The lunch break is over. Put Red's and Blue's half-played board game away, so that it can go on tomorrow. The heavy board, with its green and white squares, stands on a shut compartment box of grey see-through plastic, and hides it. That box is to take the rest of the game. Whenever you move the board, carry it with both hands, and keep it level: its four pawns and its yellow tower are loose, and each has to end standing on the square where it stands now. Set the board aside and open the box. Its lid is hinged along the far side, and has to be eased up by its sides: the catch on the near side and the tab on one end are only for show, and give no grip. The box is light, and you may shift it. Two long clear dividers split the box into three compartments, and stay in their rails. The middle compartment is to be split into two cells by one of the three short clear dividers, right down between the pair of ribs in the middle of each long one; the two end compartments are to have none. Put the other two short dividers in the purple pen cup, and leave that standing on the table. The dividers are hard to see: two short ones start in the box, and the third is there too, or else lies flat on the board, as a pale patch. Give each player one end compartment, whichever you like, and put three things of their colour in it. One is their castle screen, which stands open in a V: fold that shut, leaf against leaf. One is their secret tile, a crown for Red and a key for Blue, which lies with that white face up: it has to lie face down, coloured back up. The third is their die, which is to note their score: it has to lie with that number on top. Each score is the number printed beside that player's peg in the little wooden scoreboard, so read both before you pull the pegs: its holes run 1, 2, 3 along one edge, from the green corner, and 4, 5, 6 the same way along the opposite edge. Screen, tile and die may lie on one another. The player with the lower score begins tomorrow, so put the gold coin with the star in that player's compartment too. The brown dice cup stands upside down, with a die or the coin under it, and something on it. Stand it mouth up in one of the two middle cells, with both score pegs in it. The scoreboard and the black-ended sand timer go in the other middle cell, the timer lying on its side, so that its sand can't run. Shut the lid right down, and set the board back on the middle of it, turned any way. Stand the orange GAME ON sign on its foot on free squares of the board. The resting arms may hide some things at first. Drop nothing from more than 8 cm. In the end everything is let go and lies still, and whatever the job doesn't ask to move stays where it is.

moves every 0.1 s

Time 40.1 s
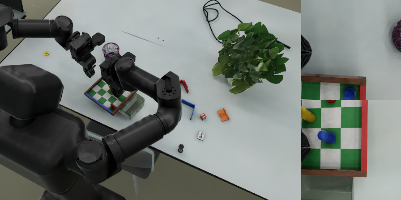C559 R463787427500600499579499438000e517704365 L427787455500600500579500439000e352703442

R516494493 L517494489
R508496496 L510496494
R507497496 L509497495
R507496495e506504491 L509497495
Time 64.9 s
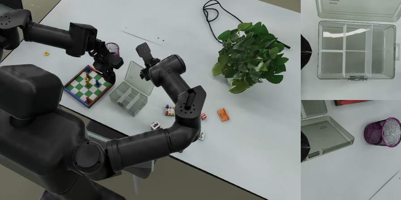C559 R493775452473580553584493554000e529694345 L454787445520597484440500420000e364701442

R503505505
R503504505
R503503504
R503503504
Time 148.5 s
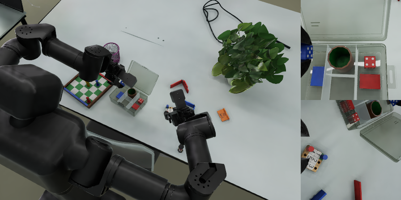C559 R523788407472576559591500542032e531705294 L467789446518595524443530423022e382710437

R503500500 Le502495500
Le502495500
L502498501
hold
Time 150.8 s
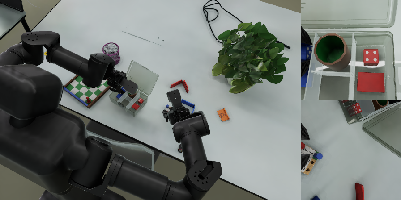C559 R521799414474576559591500541021e530716301 L467803446518595525444531423022e384717435

R498507502 L500507500
R498505500 L499504501
R498503500
R499502499
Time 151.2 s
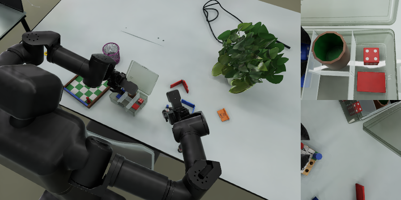C559 R521800414473576559591500541021e530717301 L467804446518595525444531423022e384717435

R499502499
R499502499
R499502499
R499502499
R499502499
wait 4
R500500500500501500485 L500500500500500500514
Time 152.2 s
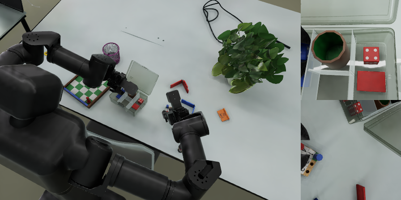C559 R521801414474576559591500541019e530717301 L467805446518595525444531423022e384717435

R500500500500501500485
R499500500499500500490
L500500500500500500495
L500500500500500500492
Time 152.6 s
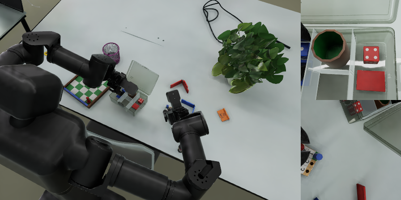C559 R521801414474577559591500541011e530718301 L467805446518595525444531423030e384717435

L500500500500500500493
hold
hold
hold
hold
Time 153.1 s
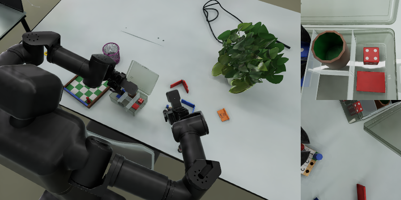C559 R521801414474577558591500541011e530717301 L467804446518595525444531423026e384716435

L500486500
L500471500
R500489500 L503460503
R500478500 L503460503
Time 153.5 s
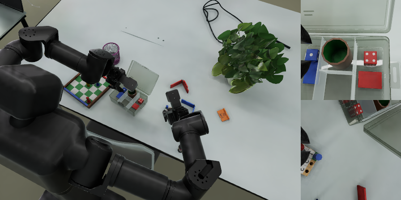C559 R520799413474577558591501541011e530717301 L467794445517595524444530423025e383712437

R498475504 L489476510500496499500
R495481506499500499490 L476490517499492499500
R492484506497500499490 L468499520498490500500
R495487507 L481500511499494500500
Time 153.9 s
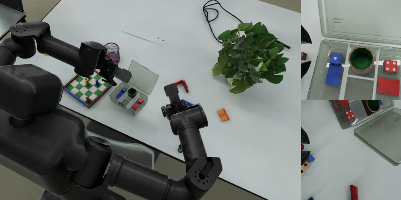C559 R518792415474579555591501541011e531715302 L457790451515596524452528417025e376710439

R495487507500500499490 L481499512499494499500
R494487506498500500490 L475499514498492499500e478497505
R491482509498500500490 L468500520498490500500e475495506
R495487507 L481497515499494499500
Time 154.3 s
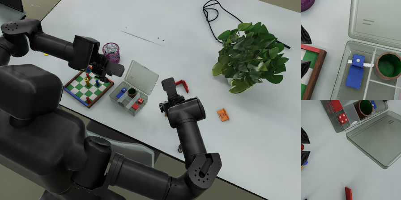C559 R515788416475581553591502541011e532715305 L447791456512597523461526411025e368710441

R494489507500500499490 L481497515499494499500
R493490506498500499491 L475498515498492499500
R490486509498499499490 L468500519498490500500
R494489507 L480500512499494500500e485493502
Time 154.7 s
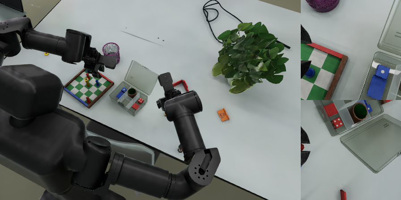C559 R512784418475583550591503541011e532717309 L437791462510597521471523407025e360710442

R493492508500500500491 L481499512499494500500e486491502
R491494507498501500491 L474497519499491499500
R489491510498500500490 L467498524498489499500
R494492508 L479499514499493500500
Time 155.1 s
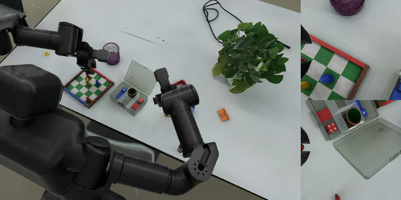C559 R508782421475585547591504541011e532719315 L426791468508598519482520404025e352708442

R493495508499500499491 L480499513499494500500
R490497508498501499491 L475499516498492499500e483489500
R486496511498500500491 L467500520498490500500e479487499
R493497508e500497513 L478497518500493500500
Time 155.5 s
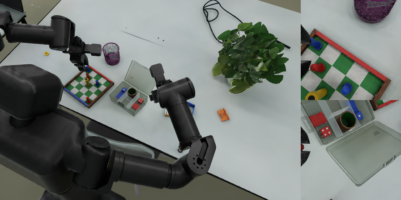C559 R504781423476586544591505541011e531721321 L416792473506598517492517402025e345705441

R492497508499500500491e500496513 L479498516499493500500
R491499508498501499491 L474499517498491500500
R486499510498500499491 L467499522498490500500
R491499507 L479499514499494500500e489490498
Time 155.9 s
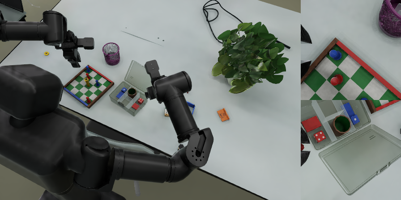C559 R500781426477588542591505541011e530721328 L406792478504599513503513401025e339704440

R492498508499500500491e499494514 L478498516500493500500e490489498
R490499509497501500491e499493519 L473498519499491500500
R487499512497500499491 L465498523499489500500
R491499508 L478499515499494500500
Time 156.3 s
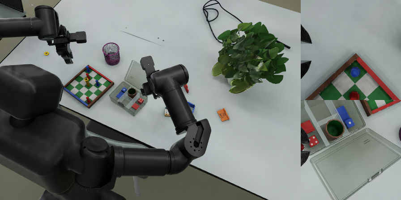C559 R495781429477589539591506540011e529720335 L395792484503599511514511402025e334701439

R491499507499500500491 L478498515499494500500
R490500508498501500491e498491516 L473499518499492500500
R486499511497500500491e498487520 L466499523499489500500
R494499508 L478499515499493500500
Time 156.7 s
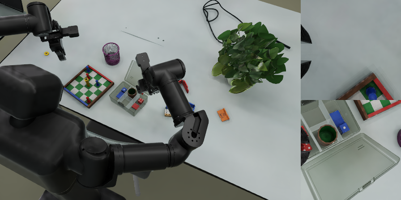C559 R490781432477591535591508540011e528718341 L385792489502600508525508403025e331700438

R492500507498500499491 L478498516500493500500
R491502507 L473498518499492500500
R486502510498500500491e496489518 L465498522498490501500e495493498
R492502506e499484512 L477499515499493500500e498493499
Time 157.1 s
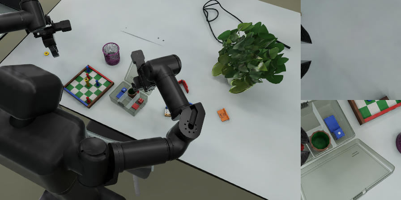C559 R485781435477592533591509540011e526716347 L375793495501600505535505406025e329699437

R495502507498501498491 L477498516500493500500
R492505508497501499491 L472498518499491500500
R487505509497500500491 L466498521499490501500
R493504506e497488511 L477499515499493501500
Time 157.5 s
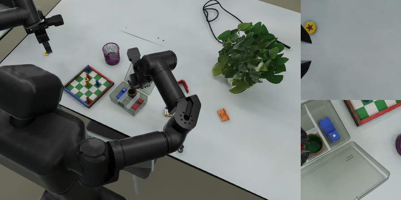C559 R481783437478593529591509540011e523715353 L364793501500600503545502411025e329699437

R494503505499501499491e498486509 L481499513500495500500
R498503505 L484499512500495500500
R495504505499500500491 L482499511500495501500
R496503504 L486499510500496501500
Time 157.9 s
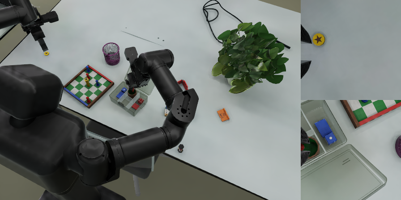C559 R479784439479594528591509539011e522711356 L358793504500600501551501414025e329699438

R497502504499500500491e498490507 L489500508499497500500
R498502503e498488506 L490500506
R500501503 L491500505500498501500
R499501502499501499491 L493499505
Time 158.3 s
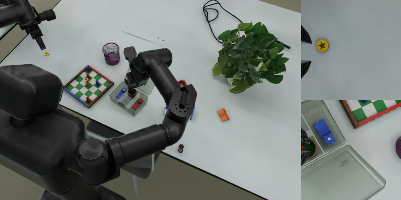C559 R478785440479594527591509539011e521709358 L355793506500600500554500416025e330699438

R498501503 L493499505500498500500
R499501503 L494500505
R499501502 L493500505500498501500
R499501502e500493502 L496500503
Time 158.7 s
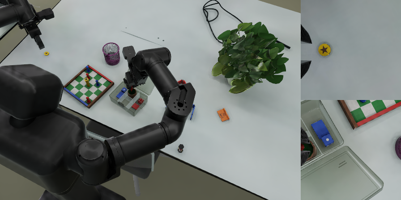C559 R477786440479594526592509539011e521709359 L353793507500600500556500417025e331699438

Re500493501 L498500502
R502499501
L499500501
L499499501
L499499502
L499499502
L499499502
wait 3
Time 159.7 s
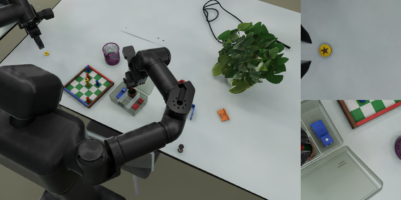C559 R477786441479594526592509539011e521707359 L352793507500600499556500417025e331700438

hold
hold
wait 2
R501508500 L503513502500500500512
R501514501500501500491 L505523504500500500512
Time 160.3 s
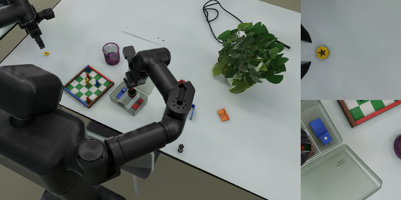C559 R477787441480594527592509538011e521708359 L353795509500600500556501417031e332701439

R500516499 L504527501500500500510
R500510500 L501516500
R499507500 L501513499
R499507500 L503513501
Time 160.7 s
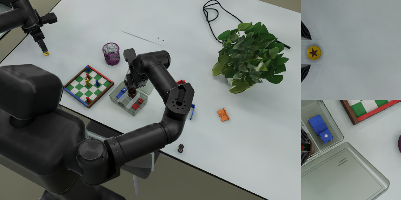C559 R478791441480594527592509538011e520710359 L354802509499600501555501417037e335705439

R499508499 L502514500
R499507499 L501511500
R499505499 L501509499
R499504499 L501508499
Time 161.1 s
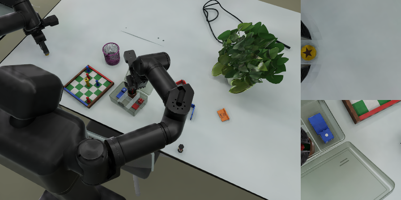C559 R478793441480594527592509538011e520711359 L354806510499600501555501417037e337707440

R499504500 L501508500
R499505500 L501507500
R499505500 L502507499
R499504499 L501506499
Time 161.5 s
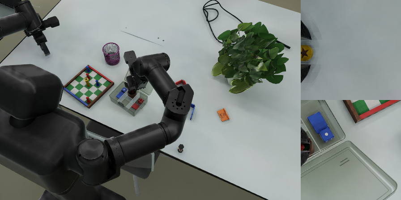C559 R478794441480594527592509538011e520711359 L354808510499600501555501417037e339709440

R499502499 L501504499
hold
hold
hold
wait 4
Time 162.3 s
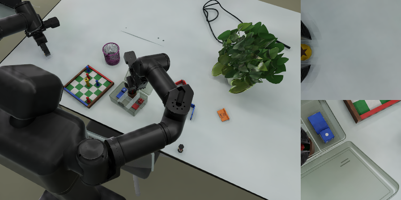C559 R478794441480594526592509538011e520711359 L355809510500600500556501417037e339709440

R499500500500500500514 L500500500500500500481
R499500500500500500505 L500500500500500500481
L500500500500500500485
L500500500500500500494
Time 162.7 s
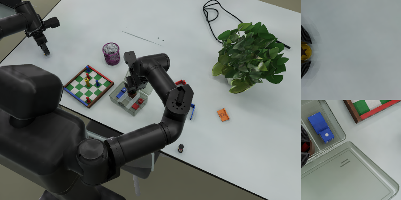C559 R478795441480594526592509538016e520711359 L355809510500600500556501417025e339709440

L500500500500500500494
L500500500500500500494
R500489500 L500500500500500500504
R500478500
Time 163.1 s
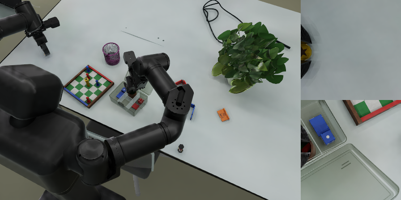C559 R477792440479594526592510538016e520711359 L355809510500600500556501417025e338708440

R507481500502502500500 L506487495500499500500
R513493497503504500500 L512474491
R514500493502504500500 L516467492500499499500
R511500493503503500500 L520471489500498499500
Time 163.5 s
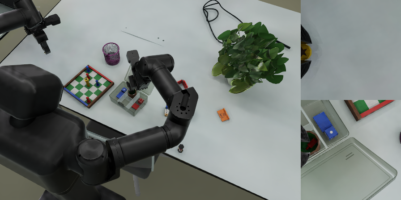C559 R481789439481593530594508534016e523710354 L359800506499600500558500419025e336704440

R511499494503503500500 L522474486
R511500493503504500500 L526475484501499499500
R507499496502503500500 L517483491
R508500495502502500500 L518484490500499499500
